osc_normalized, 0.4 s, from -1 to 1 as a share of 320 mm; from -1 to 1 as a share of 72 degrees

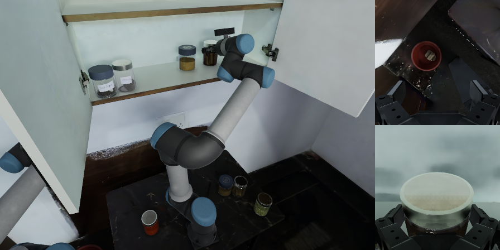R 535 -538 780, 94 8 -34, 9 -100 0, 85. L 334 303 320, -1 0 -100, -66 -75 0, 85. Camera -432 -77 1099, 75 -26 -61, -32 -95 0

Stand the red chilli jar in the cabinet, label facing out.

[-0.039, -0.003, 0.038, 0.000, 0.000, 0.000, -1.00, 0.000, 0.000, 0.000, 0.000, 0.000, 0.000, -1.00]
